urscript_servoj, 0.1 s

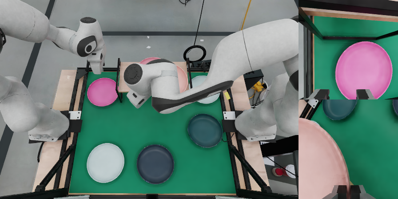R joints -3 14 4 -112 -17 112 -84, 95 -2 265, 23 -25 -94, -63 70 -34, 4. L joints 29 1 16 -149 -11 140 107, 308 284 166, -20 0 -98, -98 2 20, 31. Camera -269 16 1007, 40 0 -92, 0 -100 0
servoj([-0.0531, 0.2458, 0.0648, -1.9581, -0.2957, 1.9493, -1.4665]) # right
rq_move(241) # right
servoj([0.5046, 0.0101, 0.2723, -2.5977, -0.1939, 2.4433, 1.8589]) # left
rq_move(155) # left

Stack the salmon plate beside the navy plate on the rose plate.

servoj([-0.0888, 0.3123, 0.0569, -1.8755, -0.3209, 1.9722, -1.6266]) # right
rq_move(255) # right
servoj([0.5274, 0.1271, 0.2812, -2.5593, -0.2517, 2.4966, 1.9479]) # left
rq_move(154) # left
